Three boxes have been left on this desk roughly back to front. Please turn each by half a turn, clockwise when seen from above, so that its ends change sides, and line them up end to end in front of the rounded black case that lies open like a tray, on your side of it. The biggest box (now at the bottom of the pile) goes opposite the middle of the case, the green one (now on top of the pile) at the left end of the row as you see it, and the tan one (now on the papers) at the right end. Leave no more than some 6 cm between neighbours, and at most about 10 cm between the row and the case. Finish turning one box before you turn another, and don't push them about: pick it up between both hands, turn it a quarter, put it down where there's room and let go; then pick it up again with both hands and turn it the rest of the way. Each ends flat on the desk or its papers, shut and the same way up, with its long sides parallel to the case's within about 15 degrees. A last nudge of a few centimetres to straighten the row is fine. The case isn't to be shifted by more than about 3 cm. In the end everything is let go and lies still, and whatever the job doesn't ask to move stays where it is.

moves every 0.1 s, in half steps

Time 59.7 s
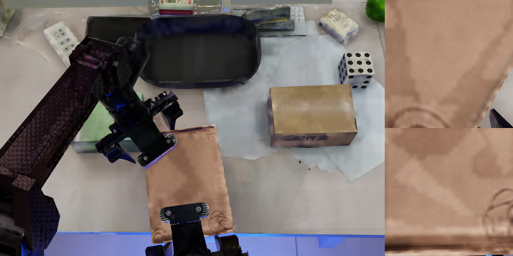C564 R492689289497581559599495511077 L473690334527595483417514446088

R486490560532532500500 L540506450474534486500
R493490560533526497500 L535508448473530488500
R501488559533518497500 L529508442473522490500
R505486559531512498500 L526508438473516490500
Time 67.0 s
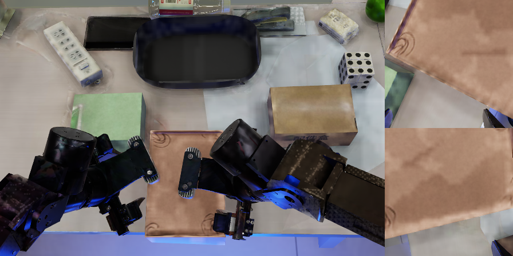C564 R506674312466590526510476597087 L467674312536582545547525416077

R490496577504398507500 L546490436491418473500
R488500572503398509500 L550494436491418473500
R483506563502402512500 L551498440494420475500
R480508558500406513500 L550502441494422477500
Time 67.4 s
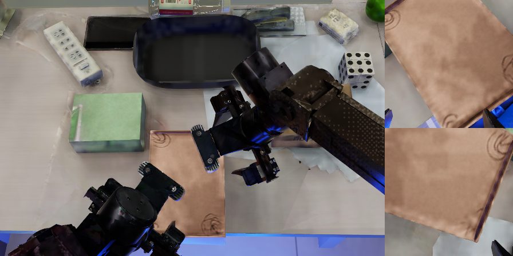C564 R506675329456590503456476587087 L476674298521580555583516446077

R475510551500414513500 L546500448497426480500
R474510543498420513500 L541498454502430480500
R474508534497432510500 L533498459503440484500
R476510529496440508500 L528500463504448488500
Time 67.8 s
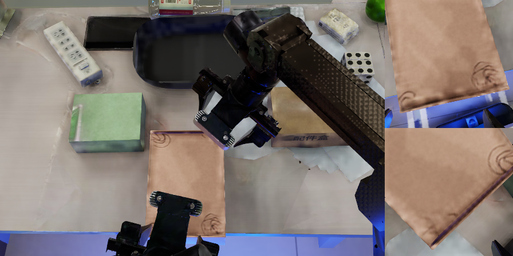C564 R502679340458589483423475559087 L484674289505579562598509481077

R480508522496452508500 L519498470505458490500
R482506517494460506500 L514500474504464494500
R487498505494478506500 L508498487502478495500
R490496491494490506500 L501500496501490497500
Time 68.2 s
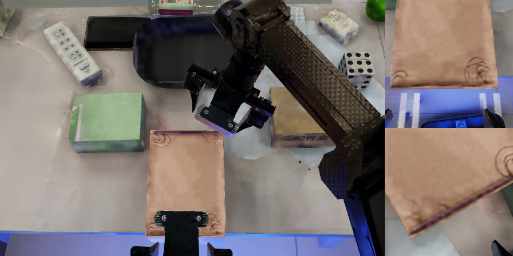C564 R501681344463589474413476542087 L487674285495577564600507499077

R490490489496496508500
R487490494497498510500
R487490494496500508500
R487490494496500508500
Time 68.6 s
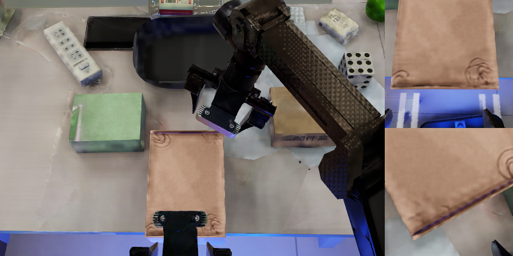C564 R501681344463589474412476542087 L487674285495577564600507500077

R487490494496500508500
R489492493496500508500
R489492493496498508500
R489492493496498508500
R487492494496500508500
